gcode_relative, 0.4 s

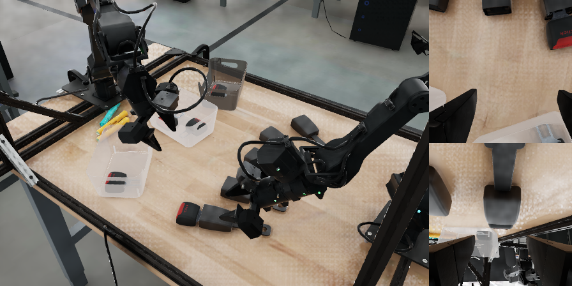R -188 -134 69, -29 74 -60, -92 -39 -5, 59. L -169 52 157, 18 -33 -93, -98 -18 -12, 61. Camera -647 -421 705, 62 44 -65, 58 -82 0

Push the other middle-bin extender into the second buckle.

T1 G91 G1 X0.0 Y0.0 Z0.0 A0.0 B0.0 C0.0 S59.8
T2 G91 G1 X-39.5 Y61.3 Z-21.3 A2.8 B12.5 C11.6 S60.6
